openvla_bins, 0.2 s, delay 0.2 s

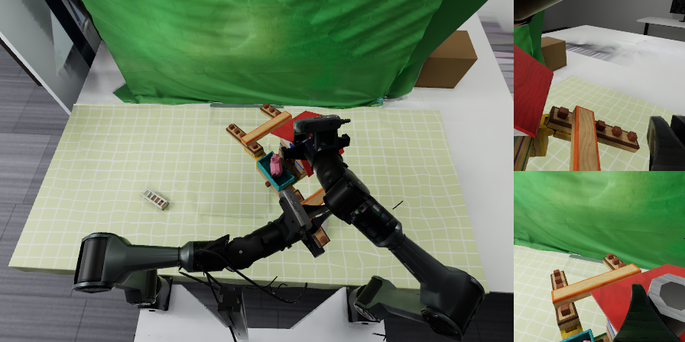R 108 -95 692, -21 -60 77, 97 -21 11, 32. L 154 87 664, 88 -34 34, 46 77 -43, 9. Camera 977, 0 -46 -89

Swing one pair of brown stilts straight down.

128 128 128 128 128 128 0 127 141 155 129 116 136 0
